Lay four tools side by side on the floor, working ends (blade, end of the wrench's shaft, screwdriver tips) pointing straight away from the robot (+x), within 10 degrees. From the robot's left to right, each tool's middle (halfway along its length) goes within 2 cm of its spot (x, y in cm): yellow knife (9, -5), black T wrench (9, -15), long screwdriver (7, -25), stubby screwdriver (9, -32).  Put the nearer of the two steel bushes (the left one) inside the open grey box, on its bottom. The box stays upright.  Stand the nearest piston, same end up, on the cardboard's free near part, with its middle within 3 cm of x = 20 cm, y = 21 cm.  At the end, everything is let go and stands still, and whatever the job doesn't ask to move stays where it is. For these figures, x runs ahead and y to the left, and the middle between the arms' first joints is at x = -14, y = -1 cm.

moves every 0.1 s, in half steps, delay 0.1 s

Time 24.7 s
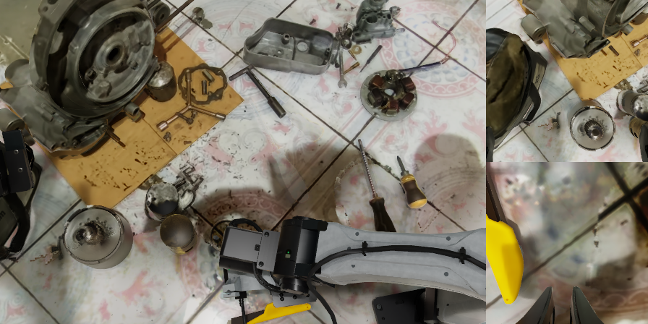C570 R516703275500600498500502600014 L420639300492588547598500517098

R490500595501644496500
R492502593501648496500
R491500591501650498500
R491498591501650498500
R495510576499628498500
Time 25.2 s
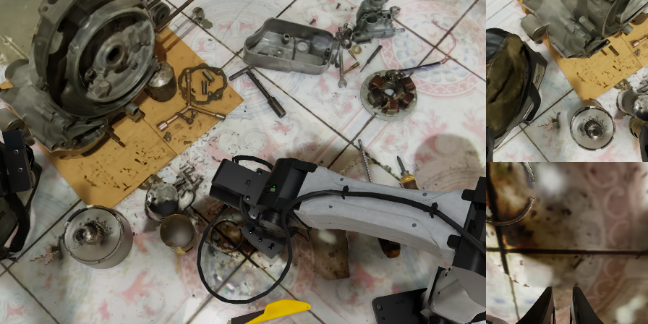C570 R512703292498600499572502569014 L420639300492588547598500517098

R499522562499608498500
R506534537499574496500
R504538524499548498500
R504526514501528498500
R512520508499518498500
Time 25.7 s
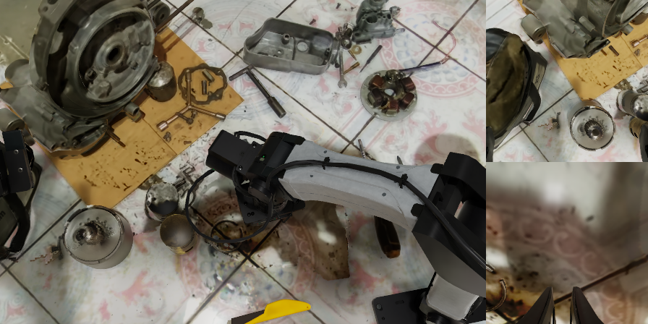C570 R510708301499600499597502526014 L420639300492588547598500517098

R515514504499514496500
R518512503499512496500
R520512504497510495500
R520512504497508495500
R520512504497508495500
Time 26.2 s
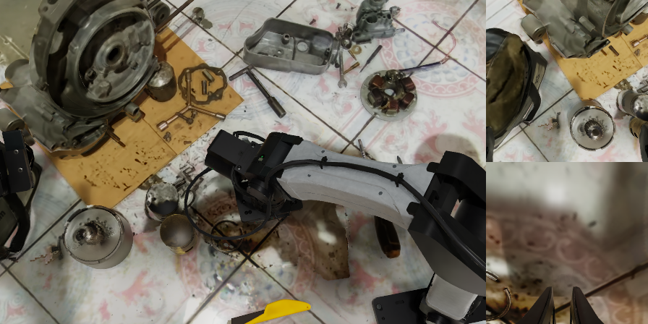C570 R509708301498600499597502522014 L420639300492588547598500517098

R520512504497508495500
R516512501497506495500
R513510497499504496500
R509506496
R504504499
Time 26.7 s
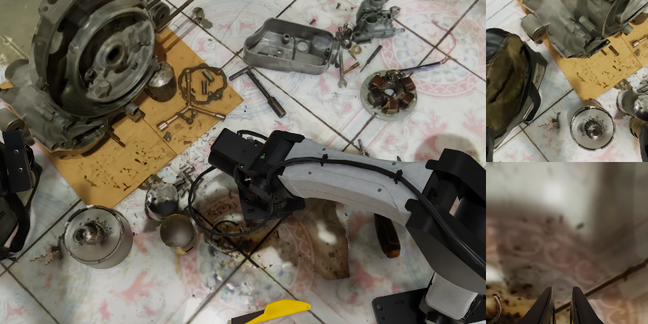C570 R511710302500600498598501519014 L420639300492588547598500517098

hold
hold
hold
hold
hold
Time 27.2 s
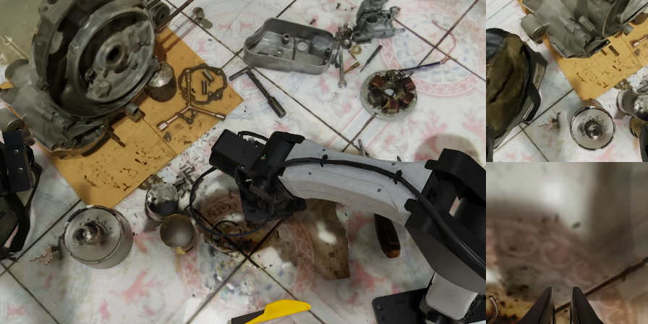C570 R511710302500600498598500519014 L420639300492588547598500517098

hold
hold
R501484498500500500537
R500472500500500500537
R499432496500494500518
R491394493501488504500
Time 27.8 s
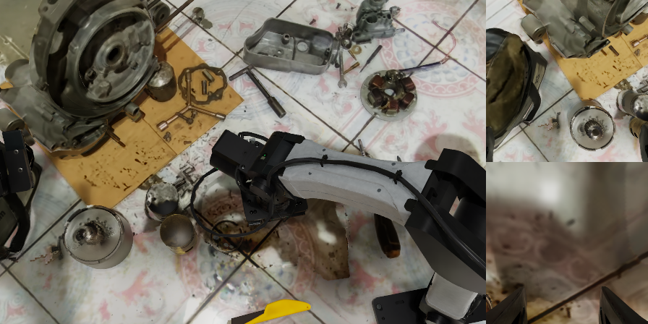C570 R514709300505600496598496519049 L420639300492588547598500517098

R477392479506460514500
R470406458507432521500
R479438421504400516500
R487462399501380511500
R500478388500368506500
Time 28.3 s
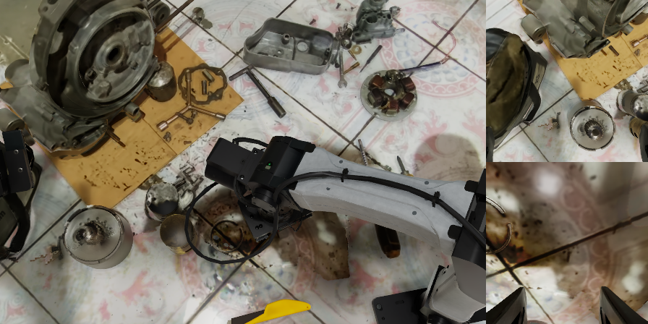C570 R512697292502600498587499549049 L420639300492588547598500517098

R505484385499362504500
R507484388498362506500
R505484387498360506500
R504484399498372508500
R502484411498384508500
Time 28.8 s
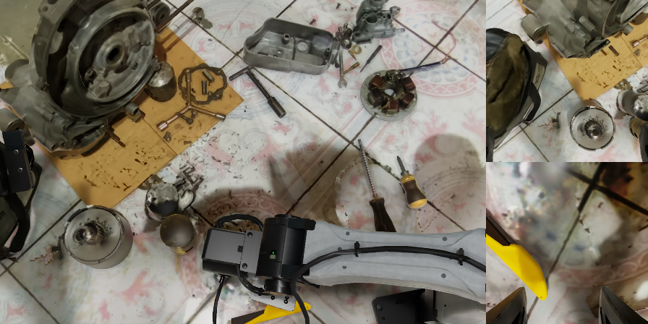C570 R514697269504600498521501598049 L420639300492588547598500517098

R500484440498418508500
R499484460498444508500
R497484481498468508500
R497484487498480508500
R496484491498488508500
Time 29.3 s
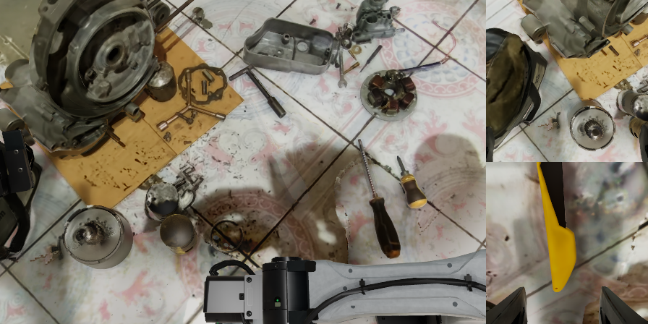C570 R514697260505600499479502598049 L420639300492588547598500517098

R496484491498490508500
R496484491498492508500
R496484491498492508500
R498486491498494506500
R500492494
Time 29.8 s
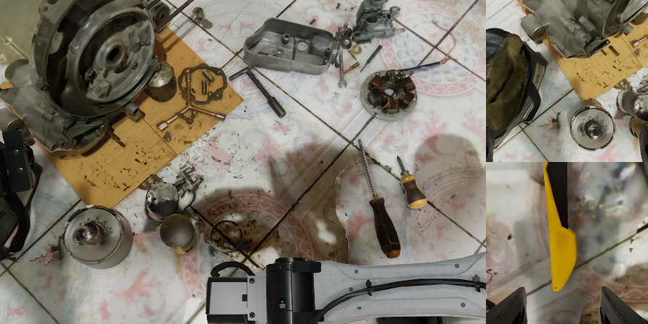C570 R514695259502600499475502597049 L420639300492588547598500517098

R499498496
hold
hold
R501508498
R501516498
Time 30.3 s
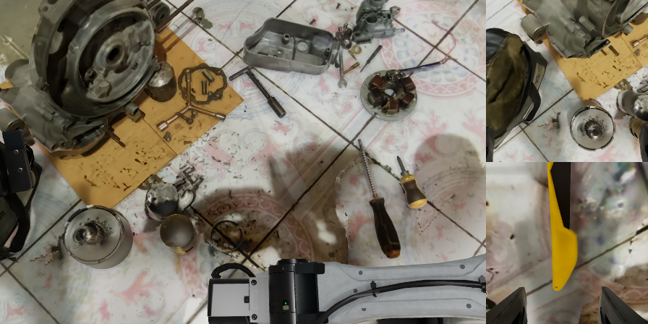C570 R514695259501600499474501597049 L420639300492588547598500517098

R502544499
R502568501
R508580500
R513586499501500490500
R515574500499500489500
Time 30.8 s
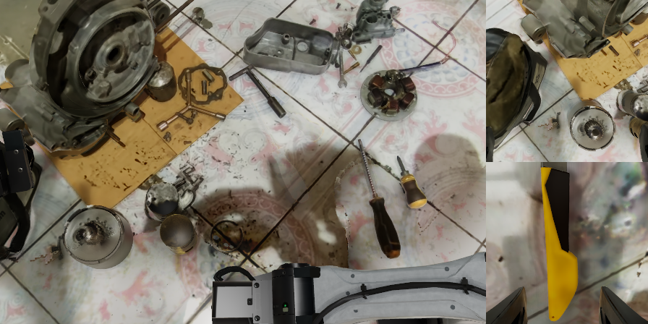C570 R512704258497600499474500597049 L420639300492588547598500517098

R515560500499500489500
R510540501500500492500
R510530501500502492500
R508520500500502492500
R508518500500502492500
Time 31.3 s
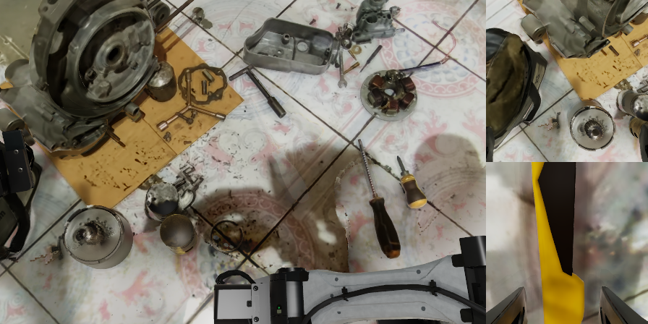C570 R513712258498600499474501596049 L420639300492588547598500517098

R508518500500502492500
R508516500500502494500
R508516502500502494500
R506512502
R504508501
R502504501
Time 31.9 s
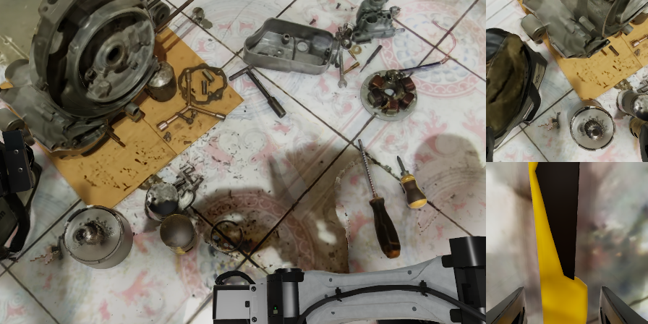C570 R514714258501600499474501596049 L420639300492588547598500517098

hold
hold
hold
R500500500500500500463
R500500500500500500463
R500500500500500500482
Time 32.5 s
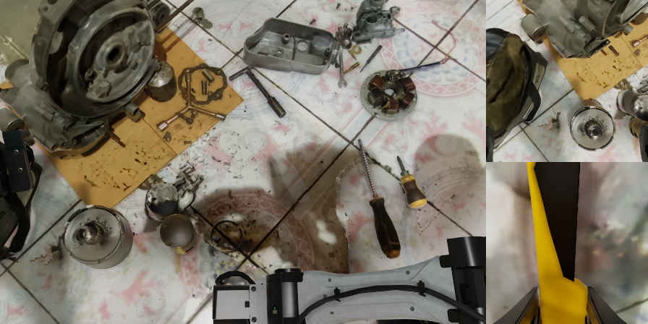C570 R514714258501600499474501596029 L420639300492588547598500517098

R500500500500500500486
R500500500500500500486
R500500500500500500486
R500484500
R500468500
R495440509499512502490
R489414518499522504490
R469420545501554513490
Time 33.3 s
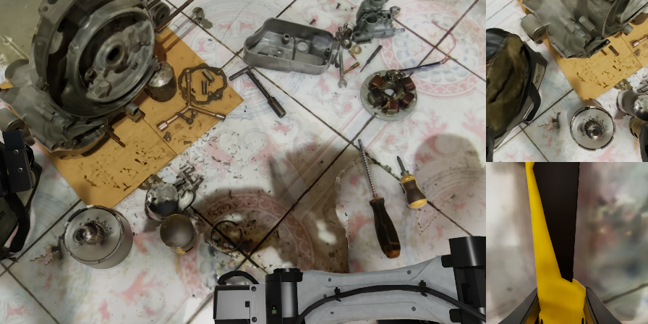C570 R518712259508600499476503597027 L420639300492588547598500517098

R458440573503584519490
R468462597504612514490
R476470606504626509490
R473472609504636509490
R477478610505640505490
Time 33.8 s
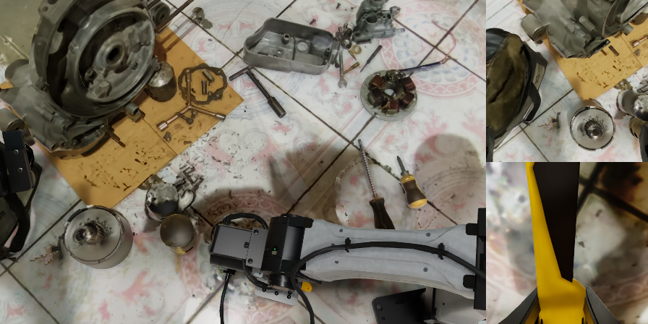C570 R514705277502600498543501590027 L420639300492588547598500517098

R482484609503640503490
R480484609503638503490
R481504588503614505490
R485522568503590505490
R487532540503556503490
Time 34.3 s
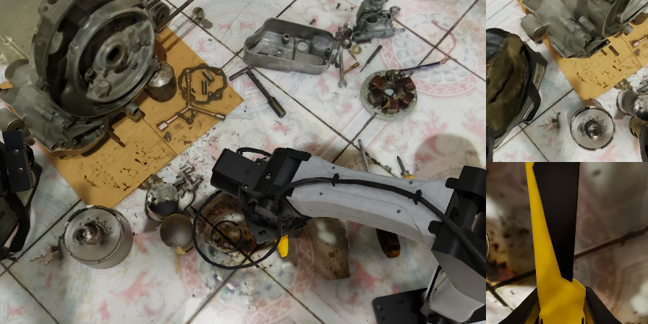C570 R514707295502600497593499537027 L420639300492588547598500517098

R489532524503532503490
R492520512501516502490
R500514506500510500490
R503506505500506500490
R503502505
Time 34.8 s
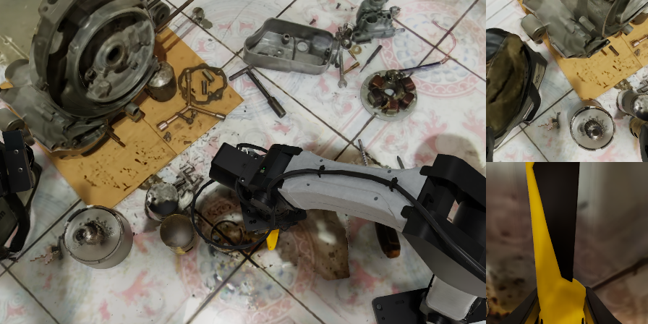C570 R512713298500600498598500520027 L420639300492588547598500517098

R503498505
R502498507
R502498507
R502498507
R500498506
R501496504
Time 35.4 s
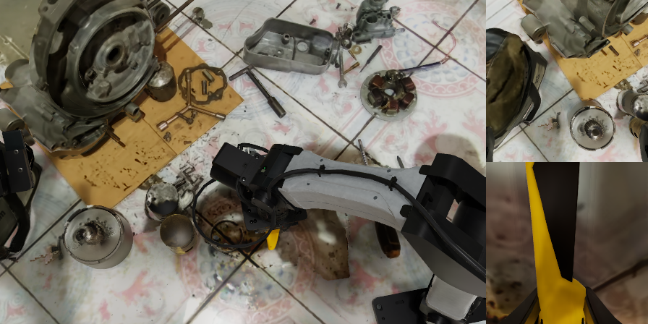C570 R512713298500600498598500519027 L420639300492588547598500517098

hold
hold
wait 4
R499496502502500501540
R498496501502500501540
R498494501500500500540
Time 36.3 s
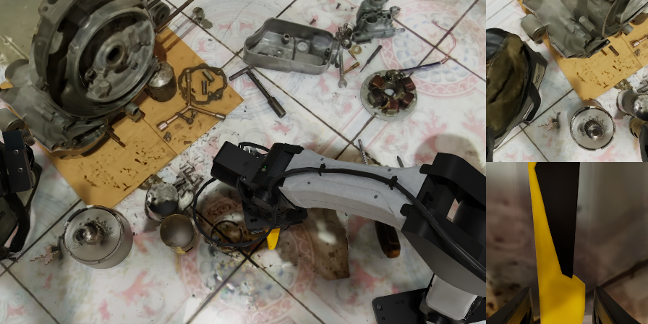C570 R512713299500600498598500519065 L420639300492588547598500517098

R499494502500500500523
R498478501502500501515
R495462503
R487414503505496504500
R473370507510494509500
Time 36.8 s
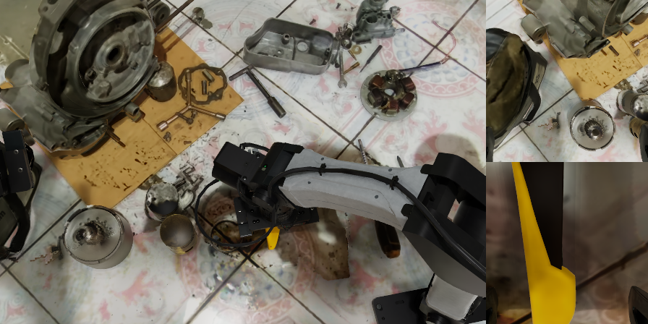C570 R514711297504600496598497519088 L420639300492588547598500517098

R432364497530472519500
R402382485545450523500
R375430458559424527500
R362462453568410532500
R369480455567410536500
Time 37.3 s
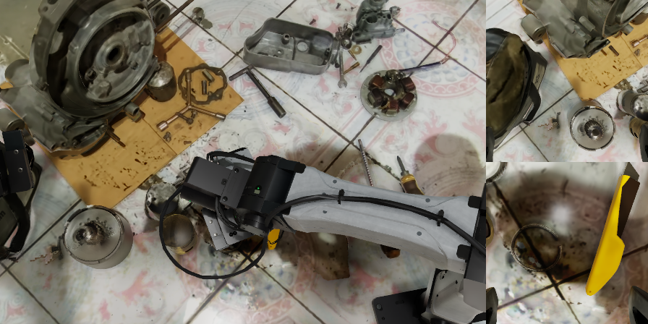C570 R491690292479596521587509549088 L420639300492588547598500517098

R402494456563416528500
R446500472546438515500
R476500483532458503500
R494496492519474497500
R500492492513484499500
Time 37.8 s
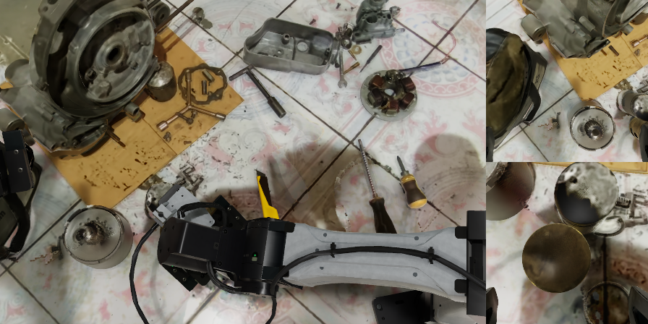C570 R477691287455583532562504578088 L420639300492588547598500517098

R503494490509490498500
R503494490506492500500
R500492492506494500500
R501494490506494500500
R500494492504494501500
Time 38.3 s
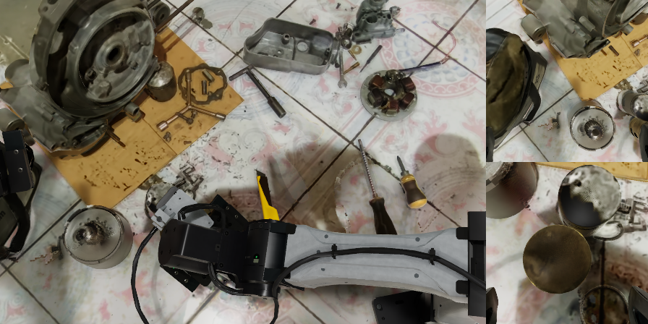C570 R477690287454583533559501580088 L420639300492588547598500517098

R501496496
hold
hold
hold
hold
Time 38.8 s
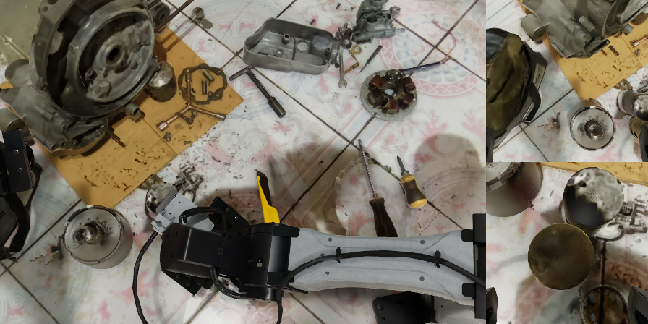C570 R477690286453582533558500582088 L420639300492588547598500517098

R493502502
R488502507
R472520517
R457536527
R457562525
R466576526
R477566516
R491562510495500495500
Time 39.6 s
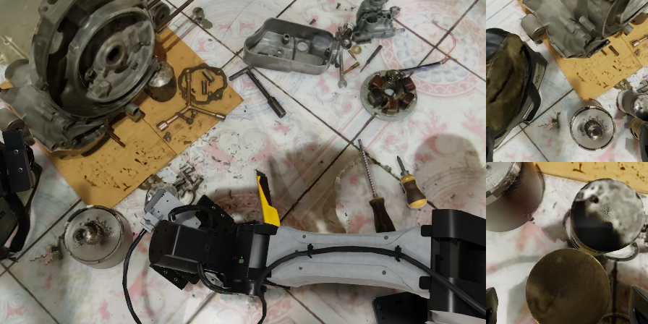C570 R471696289451580534557501582088 L420639300492588547598500517098

R500554506496500493500
R507550504494500490500
R507544504494500490500
R507538506496502493500
R507536506496502493500
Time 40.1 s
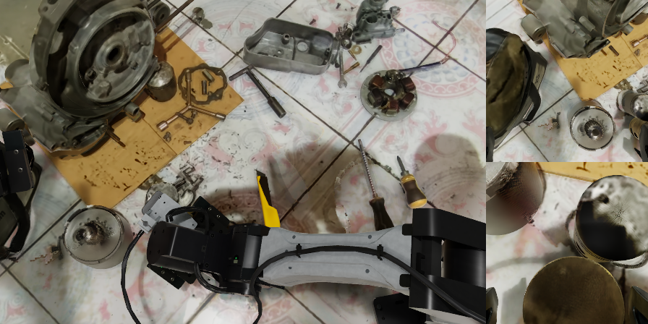C570 R469699289450580534557501582088 L420639300492588547598500517098

R507536506496502493500
R507536506496502491500
R505528505496502493500
R503516503
hold
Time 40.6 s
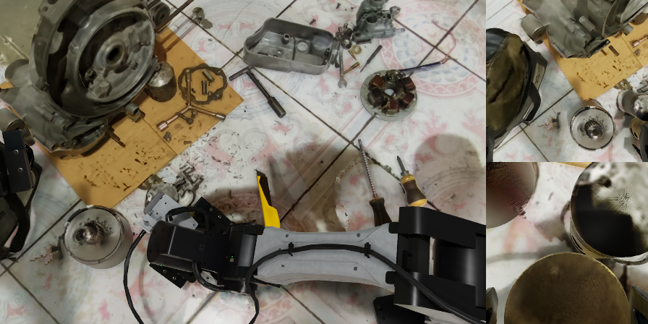C570 R470704290453582533557500582088 L420639300492588547598500517098

hold
hold
hold
R500500500500500500460
R500498500500500500460
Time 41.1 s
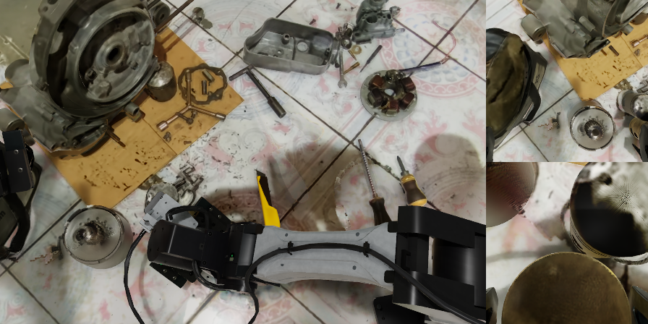C570 R470704290453582533557500582068 L420639300492588547598500517098

R500498500500500500475
R499500498498500499486
R499500498498500499487
R499500498500500500487
R502484494
R503468488
R502418486
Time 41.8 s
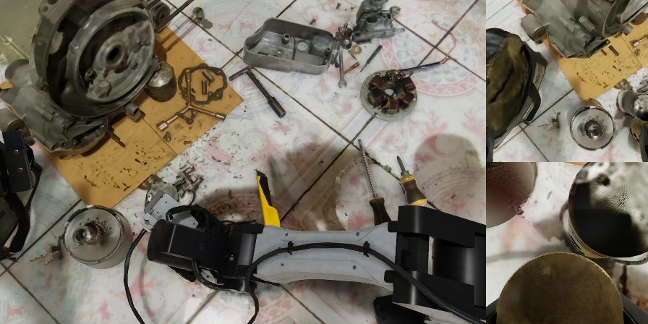C570 R470704290454582533558500582057 L420639300492588547598500517098

R501370484
R488326490503500513490
R459288497504498528490
R439310518507496533490
R432354535506492531490
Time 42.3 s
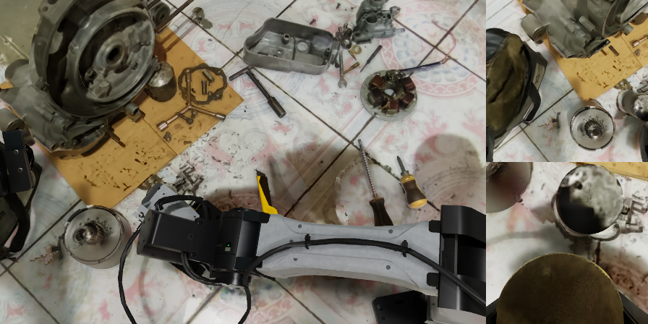C570 R472684289461587531558497582057 L420639300492588547598500517098

R413410571505484520490
R395452606505478512490
R380506622505472505490
R382540616505466504490
R399562586505466505490
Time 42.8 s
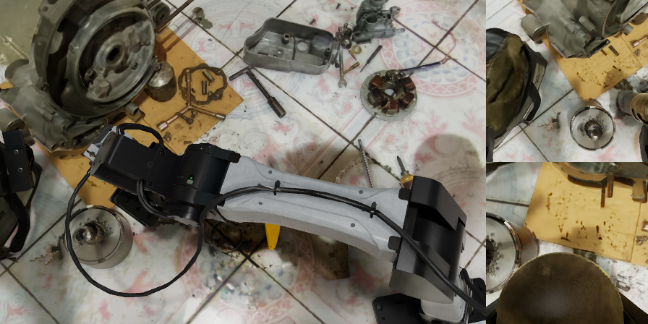C570 R453681311453584527552501586057 L420639300492588547598500517098

R414572563504468507490
R439564531506476510490
R456554510507482512490
R475536499506488510490
R491536495503492505490
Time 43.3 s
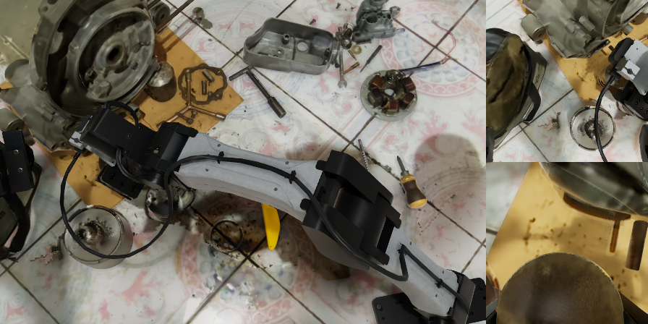C570 R443699320449583522542501591057 L420639300492588547598500517098

R495530496503494503490
R497518497
R495504496
R497504497
R497504497
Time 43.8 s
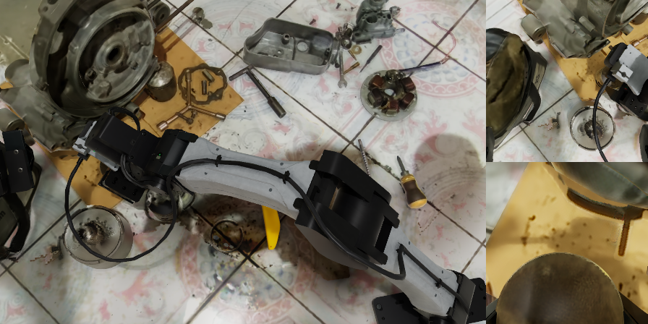C570 R443703319448583522541501591057 L420639300492588547598500517098

R497504497
R497504497
R499504496
R499504496
R499504496
R499504496500498500524
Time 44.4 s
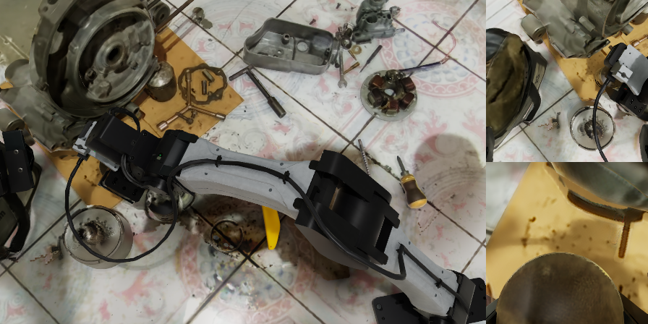C570 R442703319448582522540501592057 L420639300492588547598500517098

R499502496500498500524
R501500496500498500516
R499496498
R499482498
R499466498
